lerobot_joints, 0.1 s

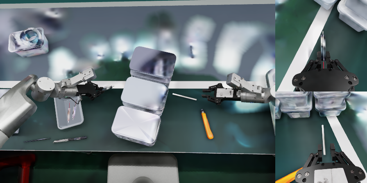R joints 40 65 -50 -73 44 -3 68, 453 -267 99, 22 84 -51, 97 -25 0, 18. L joints -76 62 97 -88 -56 17 -40, 474 200 67, 29 -65 -71, -90 -43 3, 10. Camera 172 -8 849, 36 4 -93, 3 -100 -4
{"right_j1.pos": 39.5, "right_j2.pos": 64.7, "right_j3.pos": -50.4, "right_j4.pos": -72.7, "right_j5.pos": 44.5, "right_j6.pos": -2.6, "right_j7.pos": 68.2, "right_grip.pos": 26, "left_j1.pos": -75.5, "left_j2.pos": 62.1, "left_j3.pos": 97.2, "left_j4.pos": -88.3, "left_j5.pos": -56.4, "left_j6.pos": 16.8, "left_j7.pos": -39.6, "left_grip.pos": 15}

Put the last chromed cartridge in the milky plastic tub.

{"right_j1.pos": 39.8, "right_j2.pos": 64.8, "right_j3.pos": -51.0, "right_j4.pos": -72.7, "right_j5.pos": 44.7, "right_j6.pos": -2.8, "right_j7.pos": 68.0, "right_grip.pos": 28, "left_j1.pos": -75.1, "left_j2.pos": 69.6, "left_j3.pos": 95.8, "left_j4.pos": -98.3, "left_j5.pos": -61.9, "left_j6.pos": 23.2, "left_j7.pos": -29.3, "left_grip.pos": 0}
